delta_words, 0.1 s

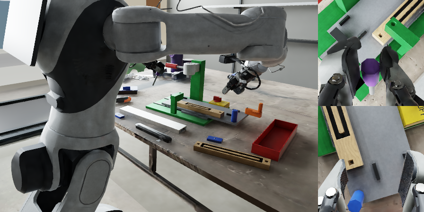R 302 300 967, -36 75 55, 83 0 55, 60. L 11 242 1103, 82 57 8, 9 0 -100, 19. Camera 445, 0 36 93, 100 0 0

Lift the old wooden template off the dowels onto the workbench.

R left 14 down 5 tipnear 1 ccw 4 tipright 1 open 1 L right 0 close 6
